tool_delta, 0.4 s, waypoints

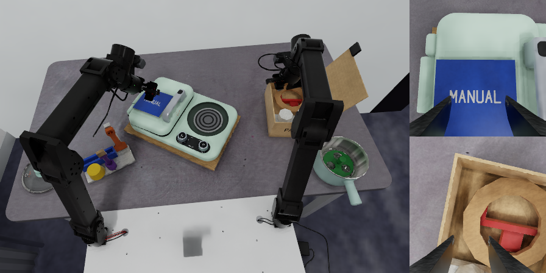R 292 723 624, -3 97 24, 99 -1 14, 33. L -209 662 563, 28 86 43, 90 -7 -43, 54. Camera 865, -1 87 50, 100 1 0

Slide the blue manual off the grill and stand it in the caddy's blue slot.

R500500500500500500501 L531498547500489501501
